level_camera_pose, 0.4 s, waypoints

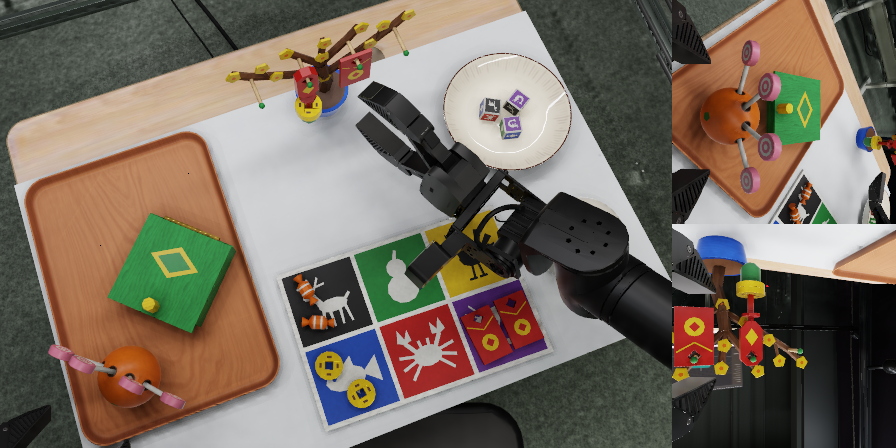R 35 751 361, -73 1 69, 0 -100 1, 79. L -281 786 -23, 28 68 68, 93 0 -38, 95. Camera 877, 0 96 26, 100 0 0
R509688340427501569500400501079 L430697244528568568593500462095

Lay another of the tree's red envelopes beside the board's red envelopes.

R508687341427500568500400500080
